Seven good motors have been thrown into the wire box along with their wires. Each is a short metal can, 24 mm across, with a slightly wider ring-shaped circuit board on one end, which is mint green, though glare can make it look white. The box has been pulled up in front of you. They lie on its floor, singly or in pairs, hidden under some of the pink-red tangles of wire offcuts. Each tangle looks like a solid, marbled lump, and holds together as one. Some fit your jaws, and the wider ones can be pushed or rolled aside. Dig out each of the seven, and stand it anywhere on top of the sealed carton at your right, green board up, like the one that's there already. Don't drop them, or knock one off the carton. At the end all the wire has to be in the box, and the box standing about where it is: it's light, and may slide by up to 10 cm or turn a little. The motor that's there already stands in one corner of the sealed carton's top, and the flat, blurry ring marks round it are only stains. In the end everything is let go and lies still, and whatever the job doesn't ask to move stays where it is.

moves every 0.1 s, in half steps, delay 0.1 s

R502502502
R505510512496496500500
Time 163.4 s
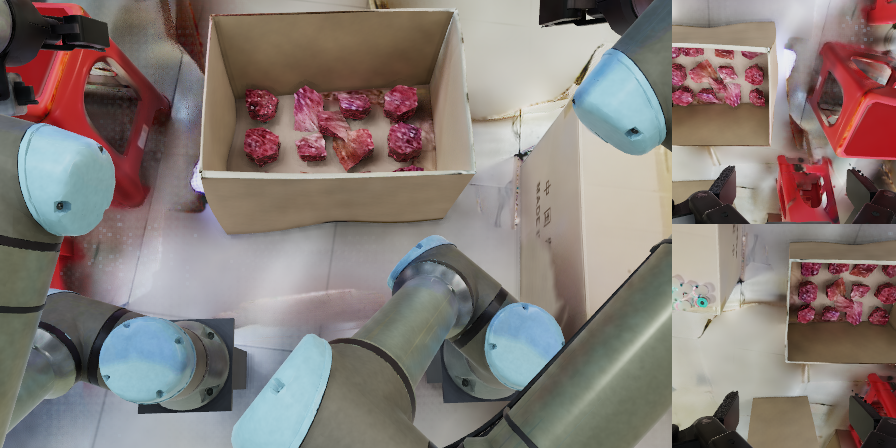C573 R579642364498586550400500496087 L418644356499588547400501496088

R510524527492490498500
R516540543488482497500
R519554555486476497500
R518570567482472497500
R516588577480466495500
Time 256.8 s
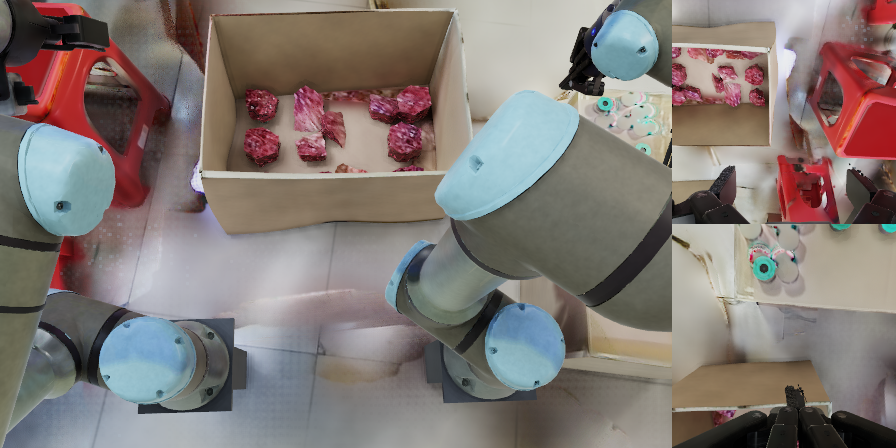C573 R603714386491600503496503400000 L418644356499588547400501496088

R333602695503494510500
R293622684503494510500
R258642664501494512500
R336596595502496508500
R321604576500496508500
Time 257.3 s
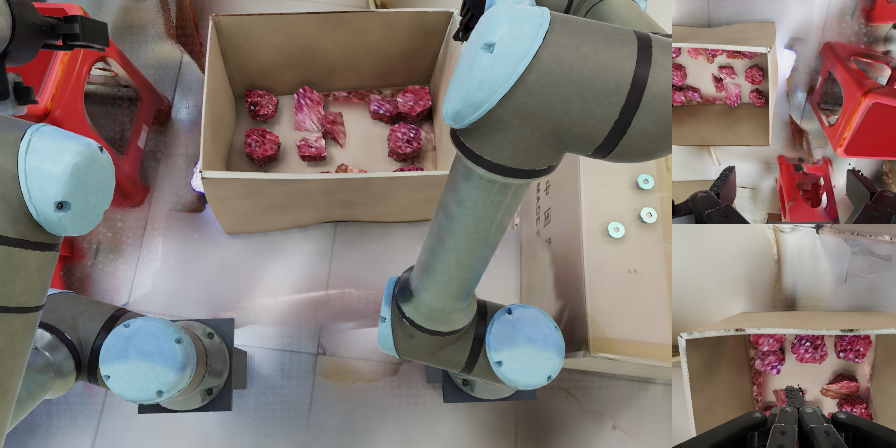C573 R561739427483598506500506400000 L418644356499588547400501496088

R284626564499494510500
R307612553498496508500
R308614525496496508500
R285628508496496508500
R310614503498494508500
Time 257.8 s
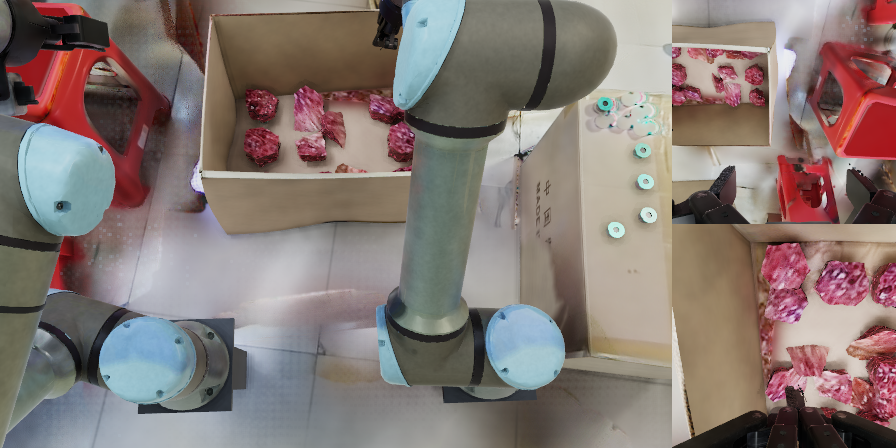C573 R519763439477597504502505400000 L418644356499588547400501496088

R329610480496496508500
R322614464496496508500
R277646443493494510500
R323620438496496506500
R371592445496496504500
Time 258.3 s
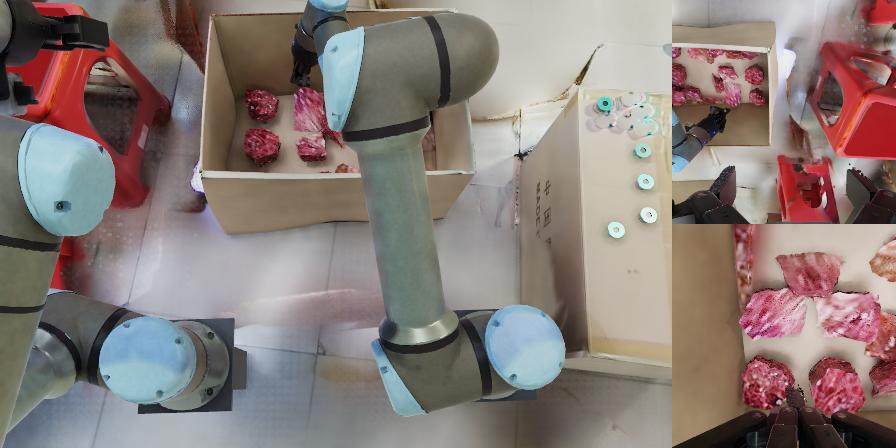C573 R473792432471596500506502400000 L418644356499588547400501496088

R422556461
R467524484
R492506496
hold
hold
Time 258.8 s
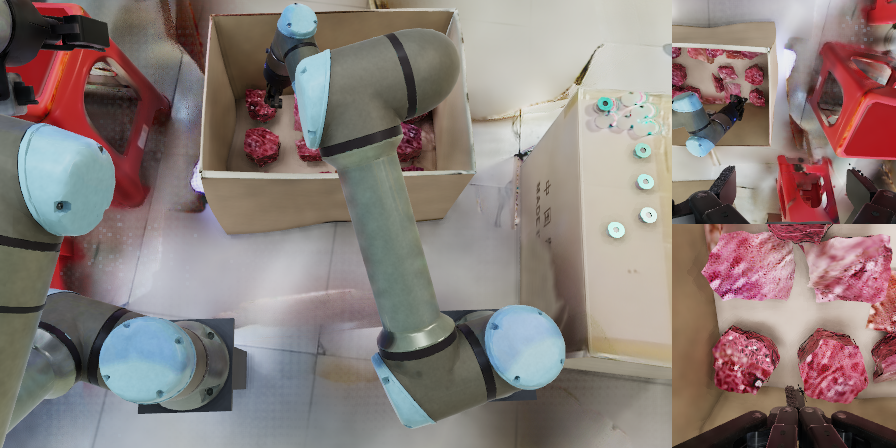C573 R459802426470595498508500400000 L418644356499588547400501496088

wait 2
R490508503
R481512509
R473514514
R473512514
R473512514502500502500
R473512514
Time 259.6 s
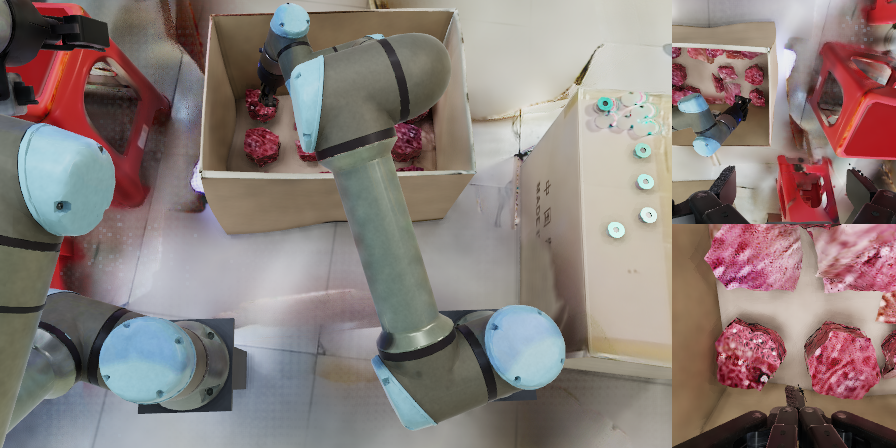C573 R455804428470595498508500400000 L418644356499588547400501496088

R473514514
R473512512
R475512511502500500500
R475512513
R473514514
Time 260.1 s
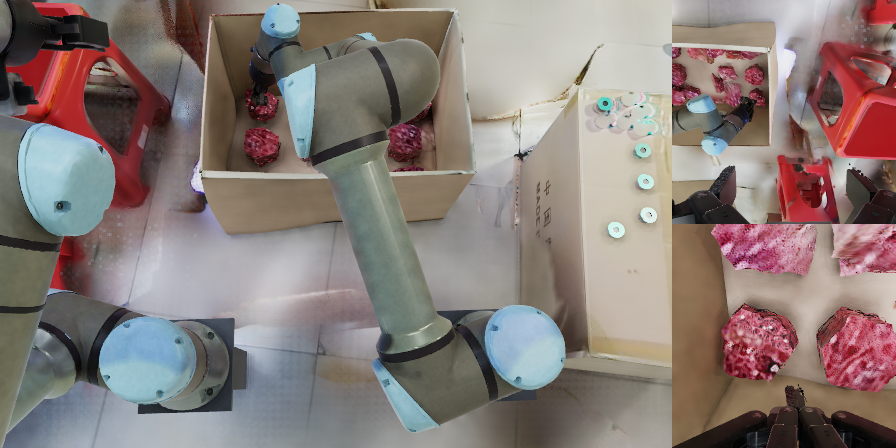C573 R449807431469595499508502400000 L418644356499588547400501496088

R473514514
R473514514502500500500
R473512514
R473512514
R477510511
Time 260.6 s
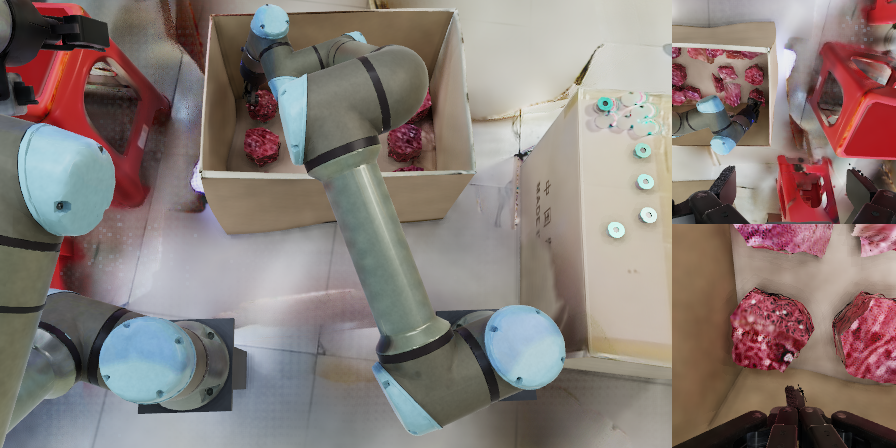C573 R443810435469595501508503400000 L418644356499588547400501496088

R479514509
R479518509502500500500
R477522511
R484526507
R488528505
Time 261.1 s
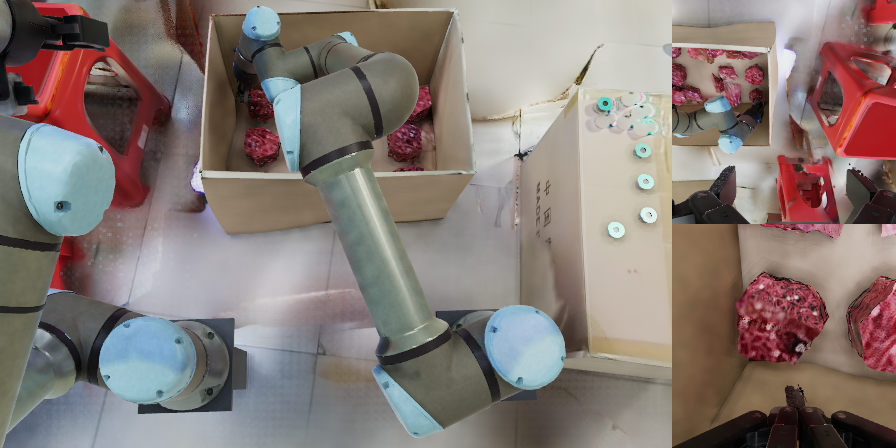C573 R438814437468595502507504400000 L418644356499588547400501496088

R492532502
R490532501
R494524500
R494522500
R496524502
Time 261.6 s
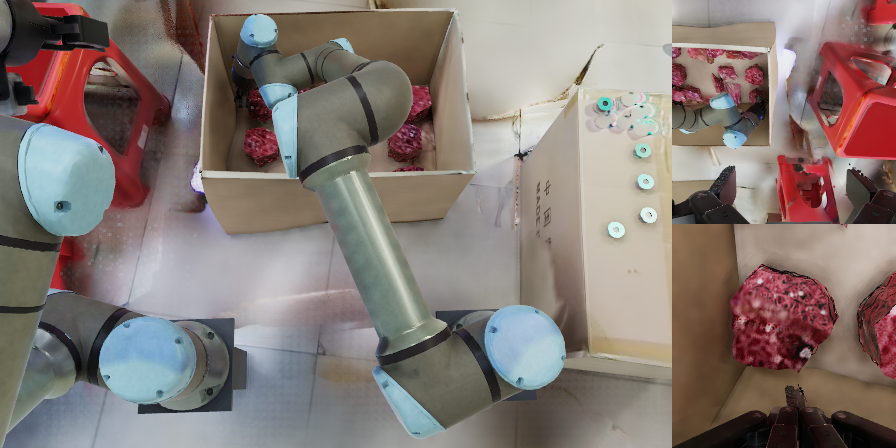C573 R437820438468595501507504400000 L418644356499588547400501496088

R494532502
R494532502
R494532500
R494532500
R494532500
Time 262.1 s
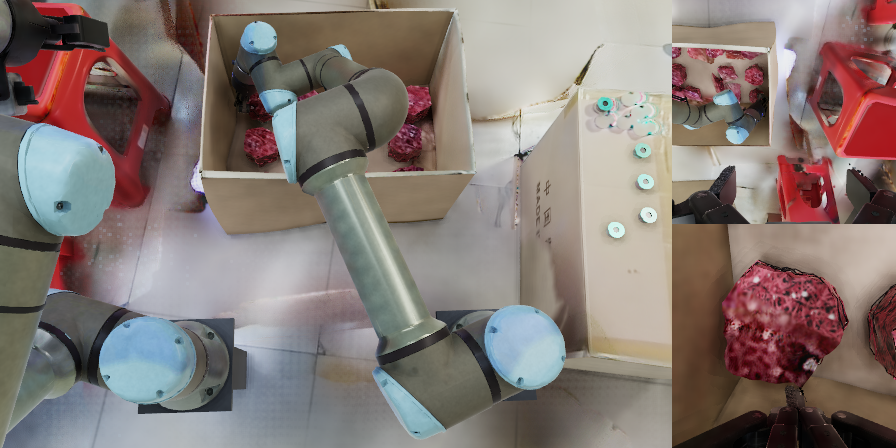C573 R435827438468595501507504400000 L418644356499588547400501496088

R494526502
R498520502
R500514502
R502512500500502496500
R506510502502502494500
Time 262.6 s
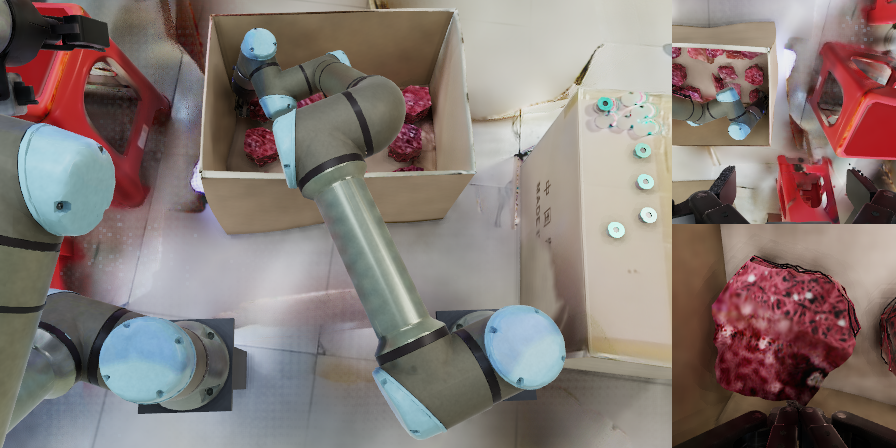C573 R435832438469595502507504400000 L418644356499588547400501496088

R514508503505502488500
R522508505505500484500
R530508506505500480500
R529504510505502478500
R532506508505502478500
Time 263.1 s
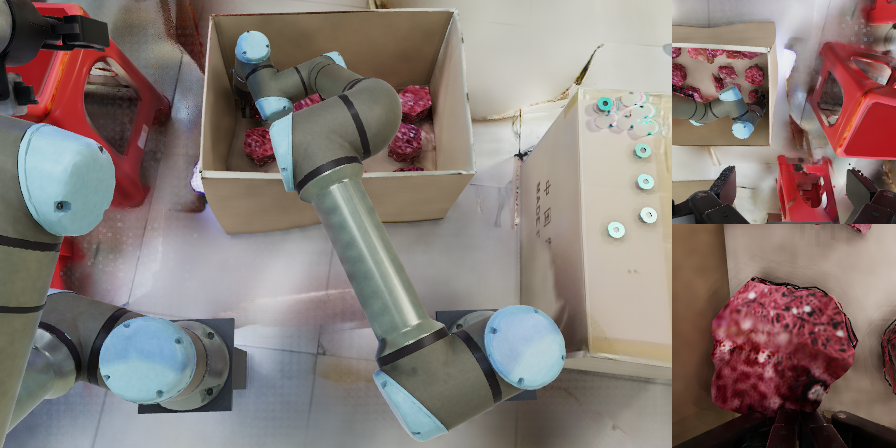C573 R439835439478597504507506400000 L418644356499588547400501496088

R529504510505502478500
R520504505505500488500
R520502503502500494500
R524502501502500496500
R532496508504500494500
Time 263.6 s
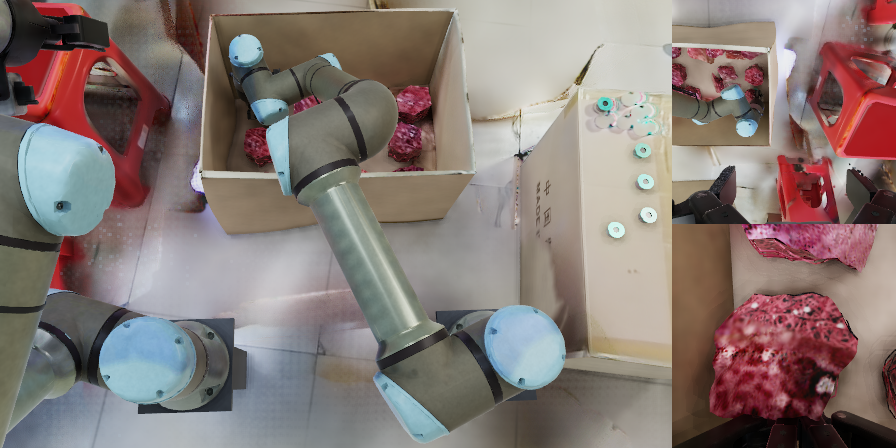C573 R445837440491599508507509401000 L418644356499588547400501496088

R532496508504500494500
R532496508504500496500
R532496508504500496500
R531494510504500496500
R522494507
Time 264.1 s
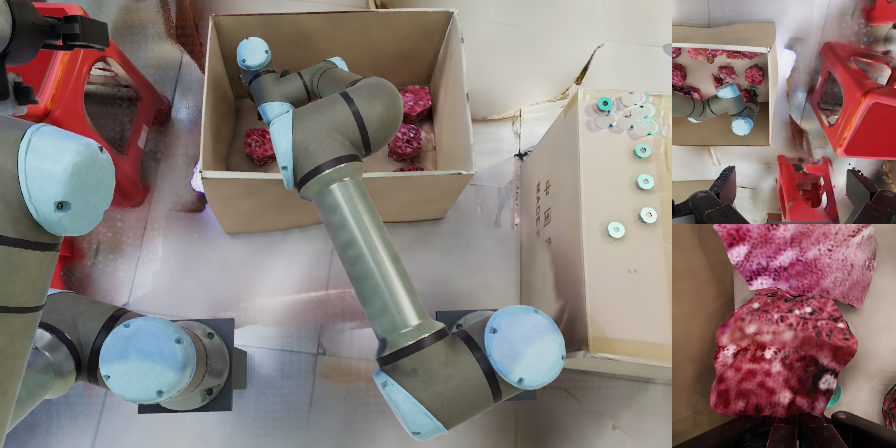C573 R453837440495599511507511401000 L418644356499588547400501496088

R522494507
R524494505502502498500
R532494508
R532494508504500498500
R534494508504500498500
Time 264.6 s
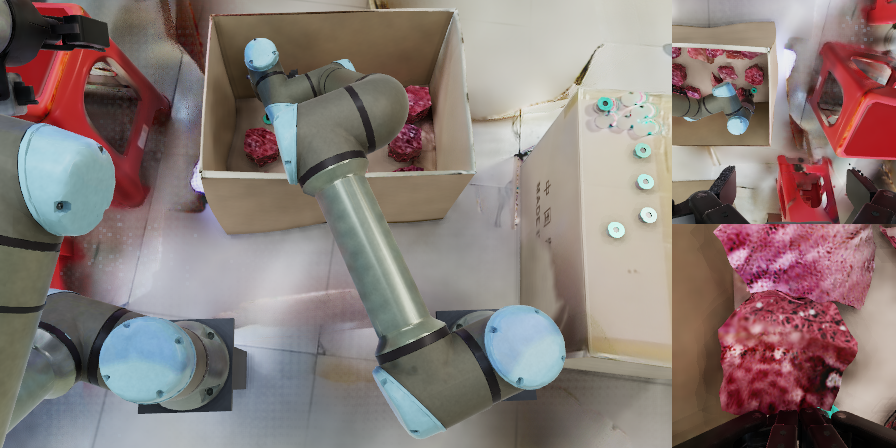C573 R459837441497599512507512401000 L418644356499588547400501496088

R532494506
R532494508504500498500
R530494508
R510468507
R490440505
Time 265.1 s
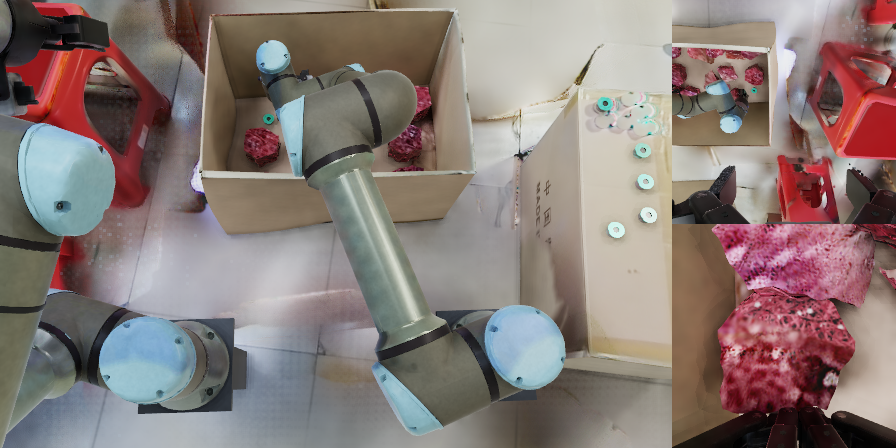C573 R466838441498599514507514401000 L418644356499588547400501496088

R472422498498494498540
R470424492496488498540
R471438484492474498540
R475450483490466497532
R475460479488460497518
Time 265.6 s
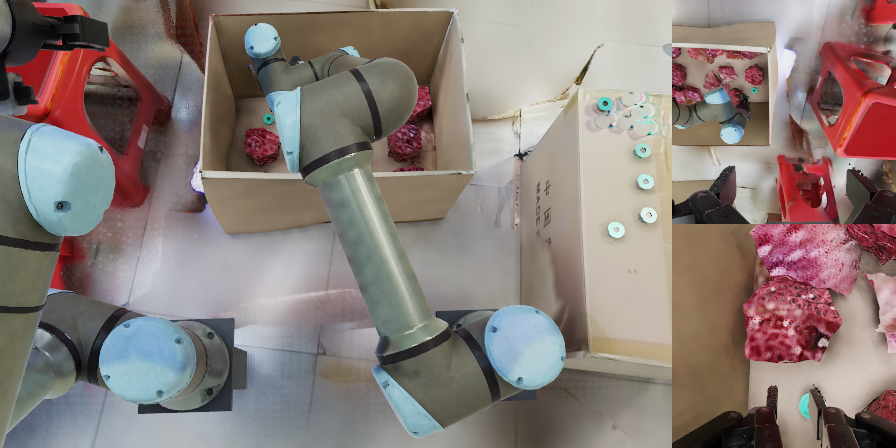C573 R462824440498599512514512402028 L418644356499588547400501496088

R475458481488460497506
R473458480486460497500
R473458480486460495500
R483470487492476498500
R490482497498490500500
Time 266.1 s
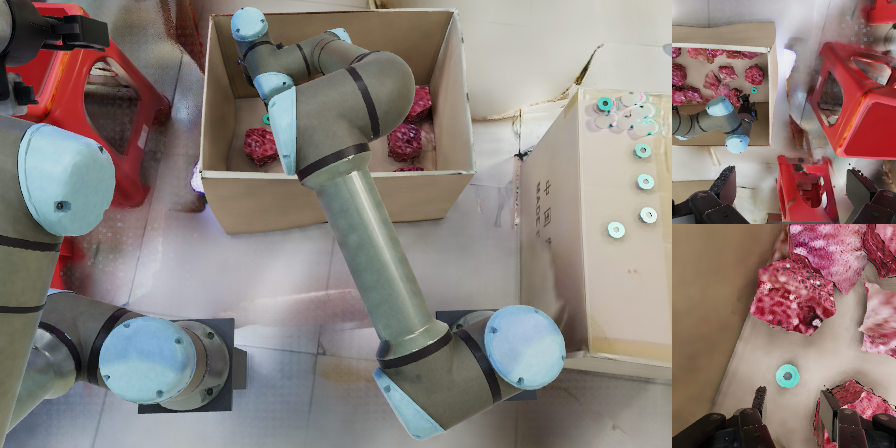C573 R456817434500600500545500411046 L418644356499588547400501496088

R498492504
R498494504
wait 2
R500496502
R500496502
hold
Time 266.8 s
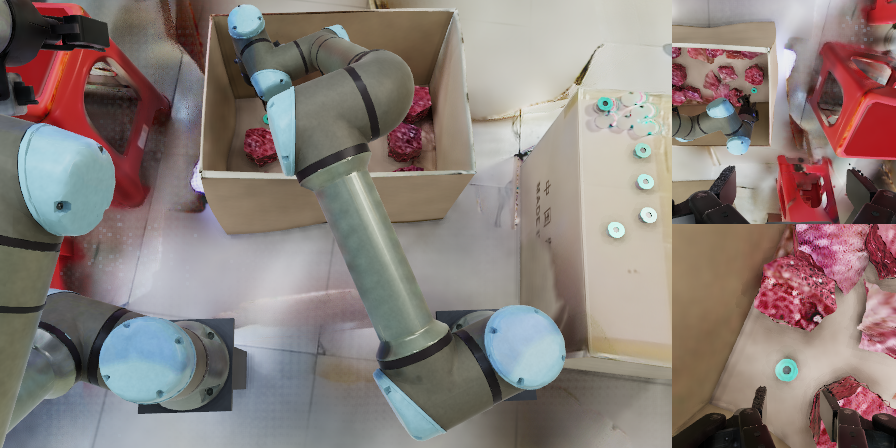C573 R455815434500600499549499413046 L418644356499588547400501496088

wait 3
R500512500
R500524500
R500536500
R500540498
R500540500
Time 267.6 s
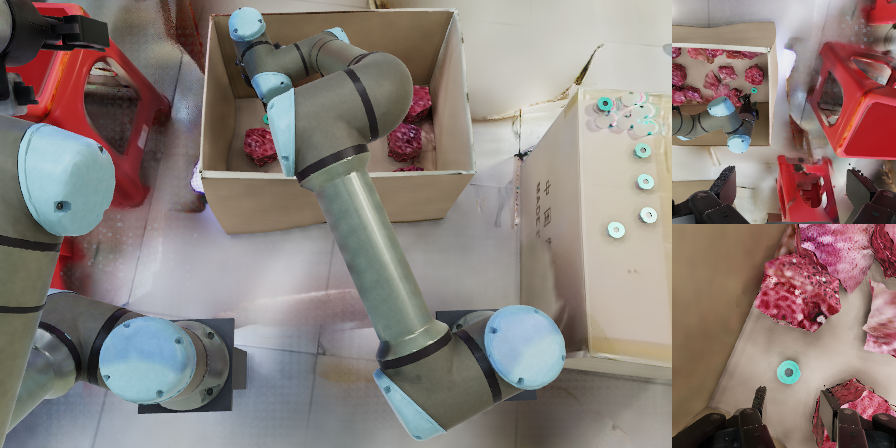C573 R455817434499600499549499413046 L418644356499588547400501496088

R500538500
R500538498
R502538498
R502538498
R500538498
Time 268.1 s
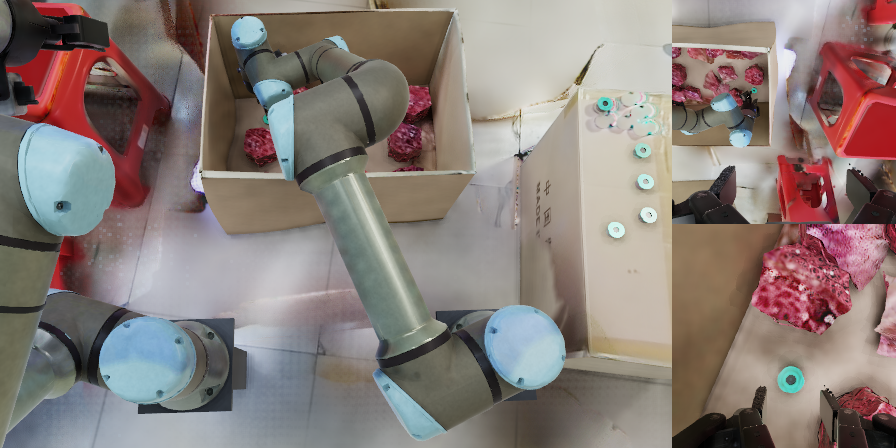C573 R455825435499600499549499413046 L418644356499588547400501496088

R500536498
R500532498
R500528496
R500526496
R500526496
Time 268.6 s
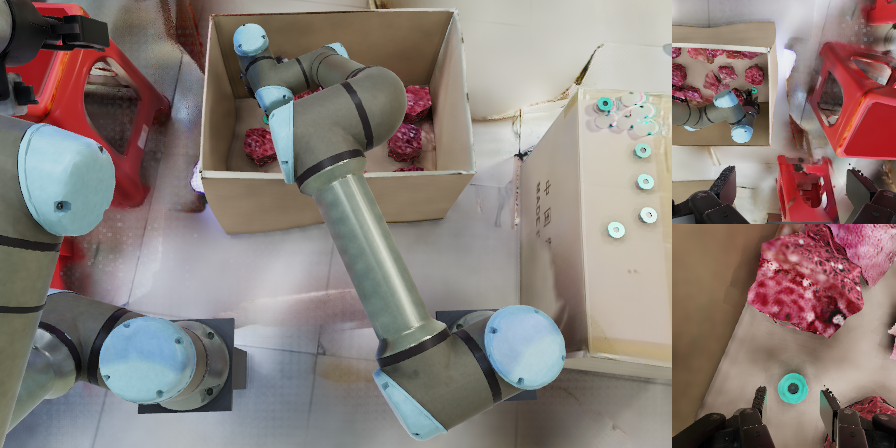C573 R455831435499600499549499413046 L418644356499588547400501496088

R500524498
R500522498
R500520496
R500518496
R500518496
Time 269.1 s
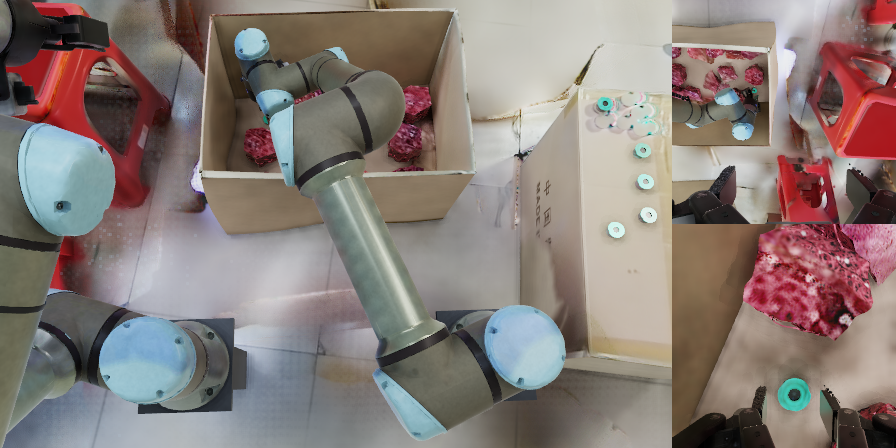C573 R455835435499600499549499413046 L418644356499588547400501496088

R500516498
R500516496
R500514496
R500514496
R500514496
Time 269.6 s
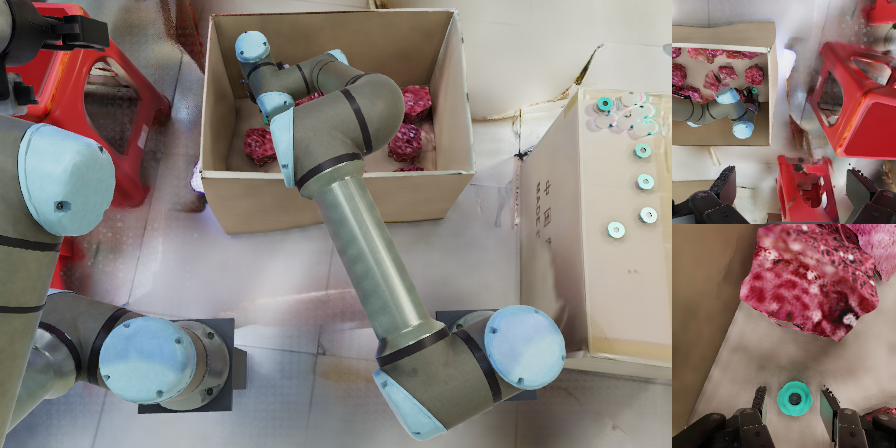C573 R455837435499600499549499413046 L418644356499588547400501496088

R500512496
R500512496
R500512498
R500512496
R502512496
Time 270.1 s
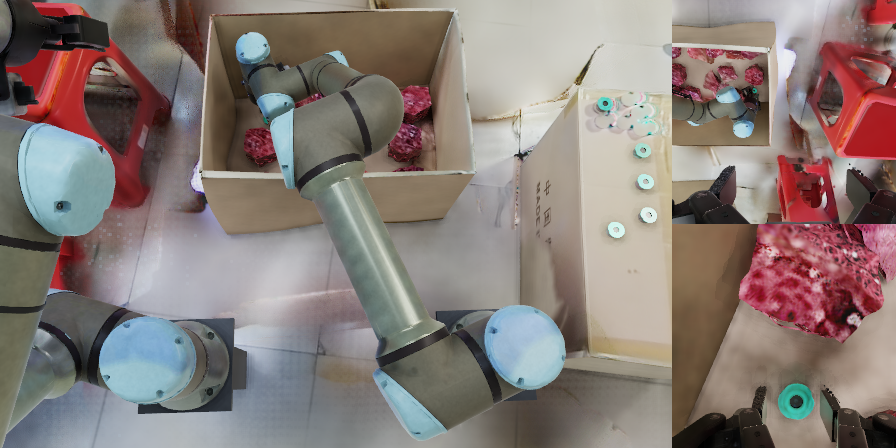C573 R455838435499600499549500413046 L418644356499588547400501496088

R500512496
R500514496
R500512496
R502512494
R502512496
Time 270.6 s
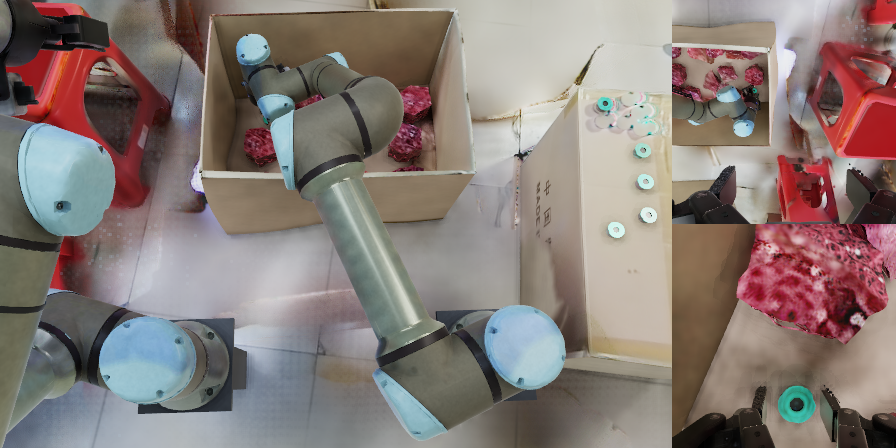C573 R455840435499600499549500413046 L418644356499588547400501496088

R500510496
R500510496500500500460
R500506496500500500460
R500506496500500500460
R502506496498500498471
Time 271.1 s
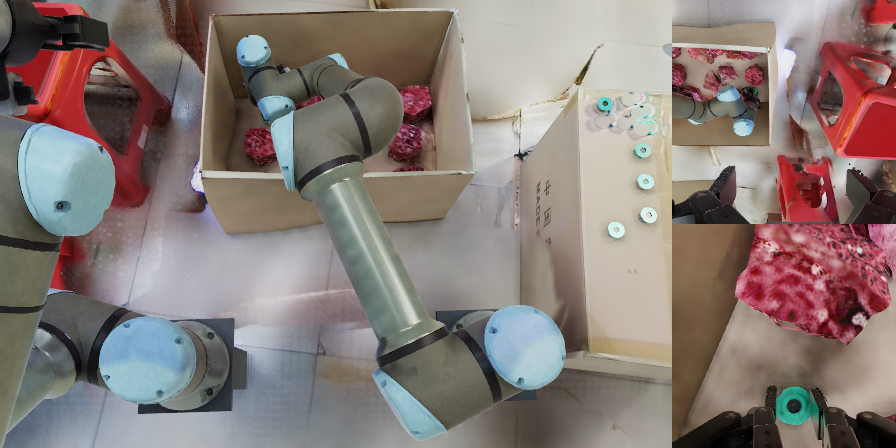C573 R455840435499600500549500413029 L418644356499588547400501496088

R502506496498500498471
R500506496500500500471
R500506496
R500500500
hold
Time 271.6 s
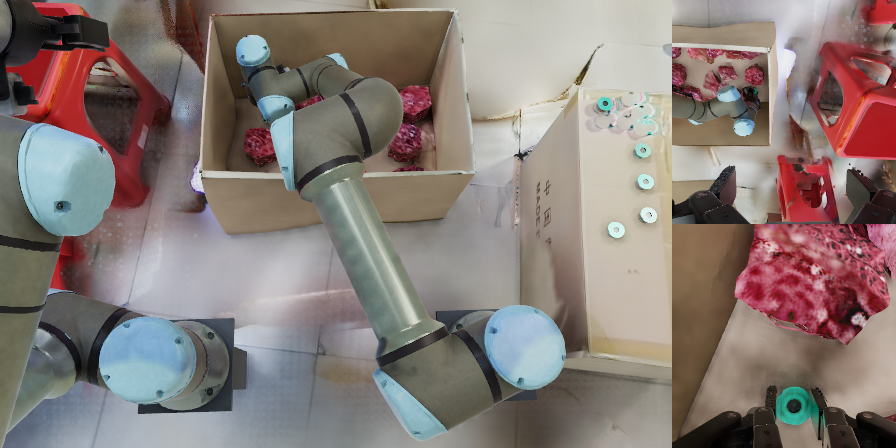C573 R455840435500600500549500413029 L418644356499588547400501496088

R502498498
hold
hold
hold
hold
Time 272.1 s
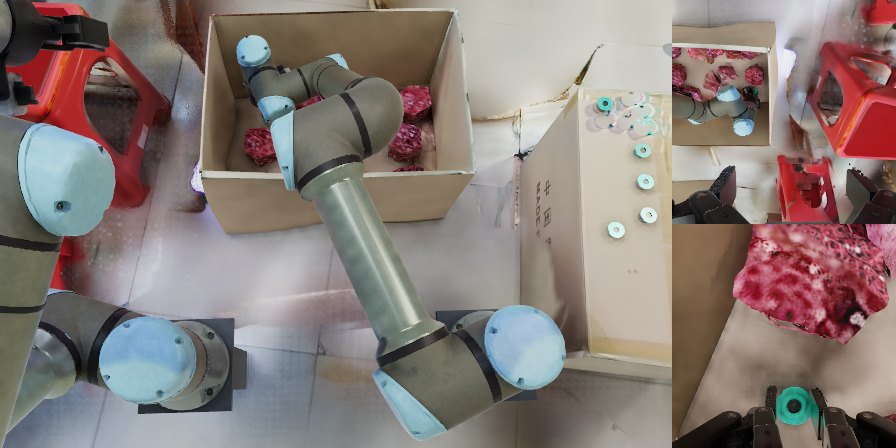C573 R455840435499600499549500413029 L418644356499588547400501496088

R500470502
R500440502
R506402498
R512386497
R533390488
R549402481
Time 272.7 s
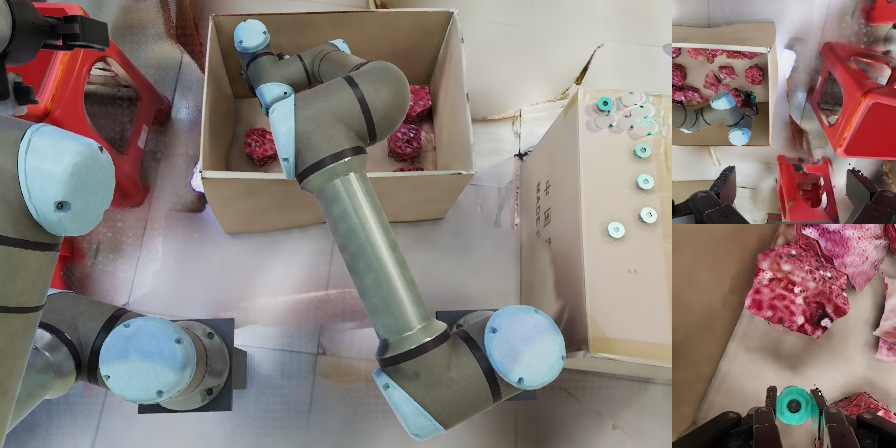C573 R456826434500600499549499413029 L418644356499588547400501496088

R576418468
R588424463
R599430458
R597430457
R597428457
